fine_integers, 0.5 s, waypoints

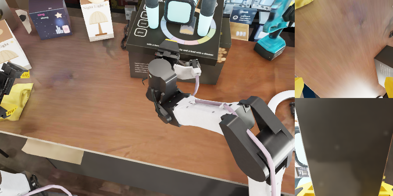R 454 -33 236, 99 -16 0, 0 0 -100, 25. L 282 408 173, 52 -26 -82, 74 -34 58, 94. Camera -105 -22 814, 53 6 -84, 11 -99 0
45364,-3350,23570,-11245,13279,-13256,2511,28203,40799,17349,21750,13918,4214,9352

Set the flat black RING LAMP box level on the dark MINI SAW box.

45612,-2839,23690,-11277,13091,-13067,7985,28217,40808,17356,21744,13919,4235,9400
